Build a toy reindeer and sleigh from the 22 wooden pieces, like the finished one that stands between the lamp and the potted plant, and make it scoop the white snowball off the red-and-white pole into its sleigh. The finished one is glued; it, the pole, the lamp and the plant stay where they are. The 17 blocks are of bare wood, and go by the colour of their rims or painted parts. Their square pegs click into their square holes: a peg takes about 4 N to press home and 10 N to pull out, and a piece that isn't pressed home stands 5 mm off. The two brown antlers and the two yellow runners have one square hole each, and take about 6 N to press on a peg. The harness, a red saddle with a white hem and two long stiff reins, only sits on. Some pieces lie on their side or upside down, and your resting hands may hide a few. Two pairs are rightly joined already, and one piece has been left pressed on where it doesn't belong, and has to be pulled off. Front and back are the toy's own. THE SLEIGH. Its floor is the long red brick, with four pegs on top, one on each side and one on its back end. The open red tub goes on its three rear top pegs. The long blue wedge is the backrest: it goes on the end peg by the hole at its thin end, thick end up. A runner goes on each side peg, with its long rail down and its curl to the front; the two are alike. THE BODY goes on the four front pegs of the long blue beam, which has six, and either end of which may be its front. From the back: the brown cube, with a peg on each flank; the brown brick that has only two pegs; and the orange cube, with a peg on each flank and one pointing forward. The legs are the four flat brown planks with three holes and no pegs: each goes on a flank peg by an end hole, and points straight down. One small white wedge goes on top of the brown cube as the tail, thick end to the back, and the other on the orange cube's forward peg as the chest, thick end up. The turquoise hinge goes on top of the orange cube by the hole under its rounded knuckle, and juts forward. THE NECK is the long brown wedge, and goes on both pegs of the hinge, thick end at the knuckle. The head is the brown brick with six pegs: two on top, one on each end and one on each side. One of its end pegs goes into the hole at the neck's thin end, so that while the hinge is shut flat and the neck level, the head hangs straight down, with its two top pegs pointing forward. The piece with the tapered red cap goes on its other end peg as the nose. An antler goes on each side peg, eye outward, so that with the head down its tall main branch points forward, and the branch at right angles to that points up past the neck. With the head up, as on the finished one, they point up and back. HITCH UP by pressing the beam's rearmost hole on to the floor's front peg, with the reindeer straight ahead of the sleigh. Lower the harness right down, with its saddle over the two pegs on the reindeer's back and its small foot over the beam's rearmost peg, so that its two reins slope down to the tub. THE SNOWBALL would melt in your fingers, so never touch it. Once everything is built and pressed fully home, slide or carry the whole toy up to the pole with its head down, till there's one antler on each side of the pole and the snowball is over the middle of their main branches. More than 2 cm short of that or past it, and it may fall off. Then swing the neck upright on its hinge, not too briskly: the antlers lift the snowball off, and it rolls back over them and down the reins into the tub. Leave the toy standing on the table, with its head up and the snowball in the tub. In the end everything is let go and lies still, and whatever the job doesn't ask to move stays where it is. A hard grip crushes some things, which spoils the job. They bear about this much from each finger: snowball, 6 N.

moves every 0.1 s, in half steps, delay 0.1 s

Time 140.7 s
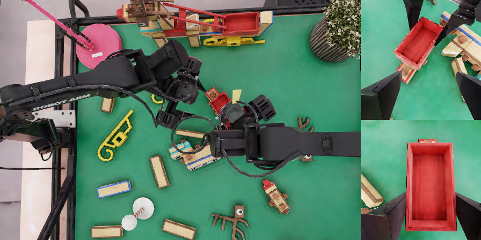C583 R514690258464587533577508563052 L491679262559576475460501408064

hold
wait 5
R500500500501500501490
R499498501
R500500500
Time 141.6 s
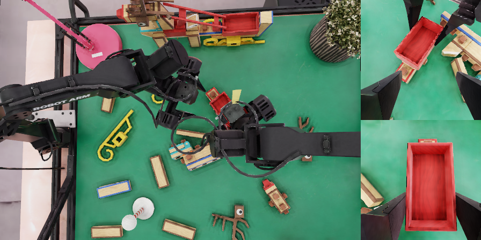C583 R514690258464587533577507563052 L491679262559576475460501408064

R500498500
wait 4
R500482503499506501490 L486476506
R502466504499512501490 L474448514
R509474508494534500490 L453418519
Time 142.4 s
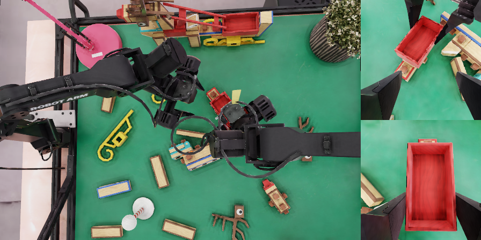C583 R514689258466588534579507561052 L490676263559577475460500408064

R517488514490550499490 L440404518
R523496516491562497490 L434406512
R526494516494566497490 L435416505
R528492517499568499490 L446436499
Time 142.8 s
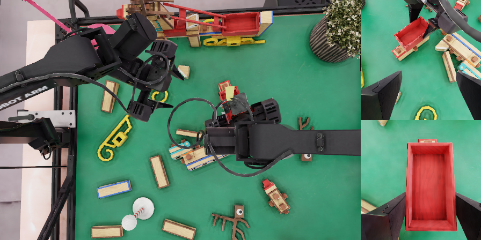C583 R518686260480590539595508530052 L478658266559576475460501408064

R528490517500568500490 L456446497
R526492516504560501490 L476472497
R523494513506552500490 L492490500
R517502511506540500490
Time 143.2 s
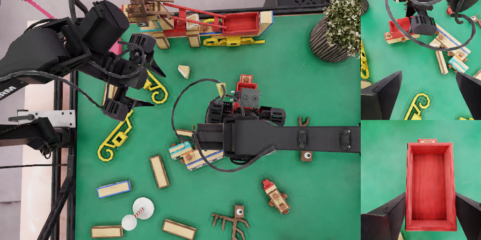C583 R523685263500589545599507486052 L471649266560576475460501408064

R513508509507532501490
R509506505504516498490
hold
hold
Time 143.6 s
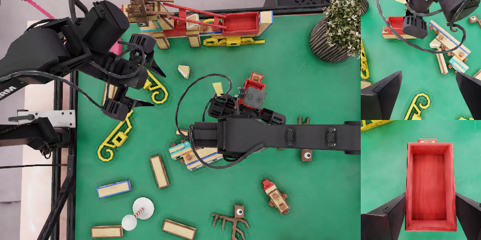C583 R525686265508587548595508469052 L471649266560576475460501408064

hold
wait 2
R500504500
R500508500
R500510500501500501490
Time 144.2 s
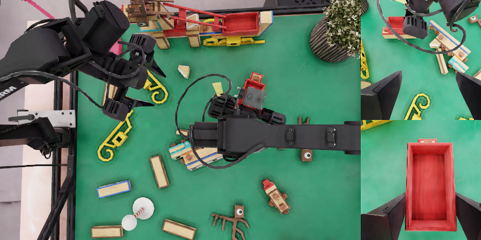C583 R526686265509587548595507470052 L471649266560576475460501408064

R500506500
R500506500
R499508499
R501508499
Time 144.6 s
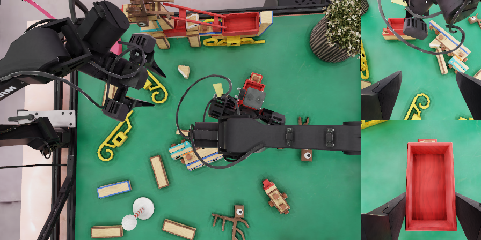C583 R526688265508587548595508470052 L471649266560576475460501408064

R500508500
R500508500
R500506500
R500506500
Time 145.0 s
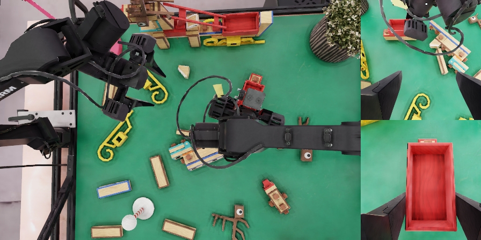C583 R525689265508587548595508470052 L471649266560576475460501408064

hold
hold
hold
hold
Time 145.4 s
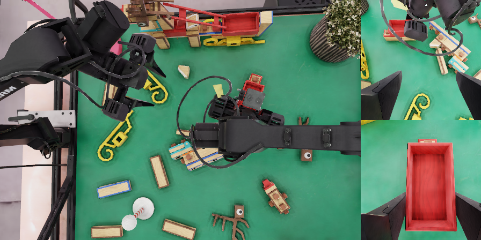C583 R525690265508587548595508470052 L471649266560576475460501408064

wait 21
R500500500500500500515
R499500499500500500515
R500500500500500500512
hold
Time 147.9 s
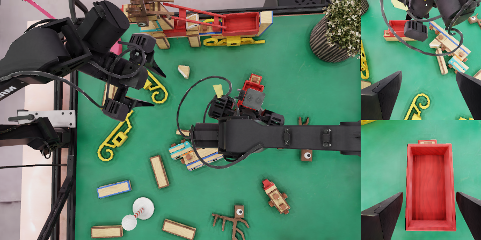C583 R525690265508587548595508470065 L471649266560576475460501408064

hold
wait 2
R495474487 L474506495511512502500
R491450475 L450516489526524505500
R491442481491480489500 L424526482537540507485
